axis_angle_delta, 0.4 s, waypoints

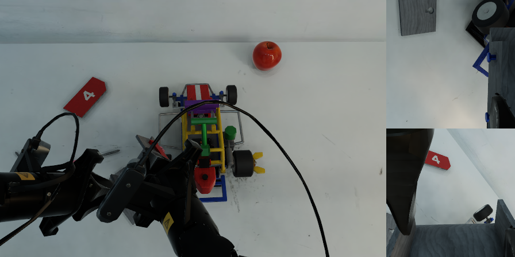R 324 87 239, 83 38 -40, 55 -56 62, 5. L 281 157 204, 33 -53 -78, 56 -56 61, 15. Camera 97 23 684, 53 0 -85, -1 -100 0

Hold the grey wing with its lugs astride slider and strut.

right position: 2.0 -7.9 5.4; rotation: 0.47 0.09 -0.88 26.5; gripper: 0.0
left position: 5.3 -2.3 3.1; rotation: -0.85 0.28 0.45 17.6; gripper: 1.5
